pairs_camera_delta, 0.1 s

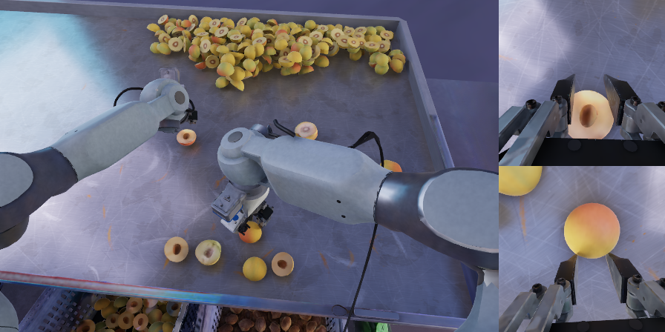R 17 140 842, 8 52 85, -78 -49 38, 31. L -187 -130 1002, -4 2 100, 100 -6 4, 30. Camera 772, 0 -61 -80

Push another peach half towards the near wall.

R: position x=+7 y=-12 z=-1 rotation rx=+0.1 ry=+0.0 rz=+0.2 grip=-1 | L: position x=+0 y=-1 z=+11 rotation rx=+0.5 ry=+0.0 rz=+0.1
